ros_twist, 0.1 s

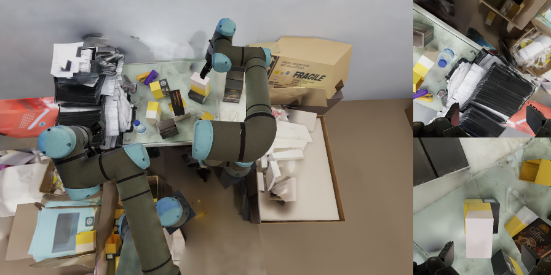R 447 -331 257, 19 18 -97, -43 90 8, 88. L 380 272 433, 48 0 -88, -1 100 0, 87. Camera -110 84 1186, 27 -20 -94, -60 -80 0

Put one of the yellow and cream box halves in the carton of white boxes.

right_twist: {linear: {x: 0.064, y: 0.003, z: -0.166}, angular: {x: 0.00, y: -0.02, z: -0.01}}
right_gripper: {position: 0.088}
left_twist: {linear: {x: 0.000, y: 0.000, z: 0.000}, angular: {x: 0.00, y: 0.00, z: 0.00}}
left_gripper: {position: 0.088}
